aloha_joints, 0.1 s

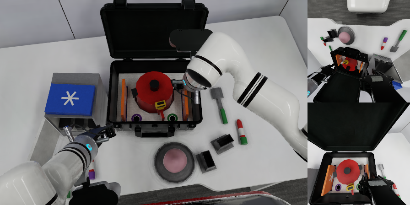R joints 56 114 -111 -59 26 78 51, 461 -112 136, 35 -5 -94, -10 -100 1, 23. L joints -22 -97 138 122 -6 -78 100, 345 127 185, 58 -17 -80, -8 96 -26, 24. Camera 107 26 827, 42 -5 -91, -11 -99 0
[-0.391, -1.694, 2.400, 2.135, -0.112, -1.355, 1.742, 0.38, 0.984, 1.998, -1.939, -1.033, 0.449, 1.364, 0.894, 0.37]

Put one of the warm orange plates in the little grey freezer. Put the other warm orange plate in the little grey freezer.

[-0.461, -1.852, 2.561, 1.883, 0.138, -1.294, 1.759, 0.39, 0.977, 2.004, -1.944, -1.030, 0.444, 1.356, 0.895, 0.36]
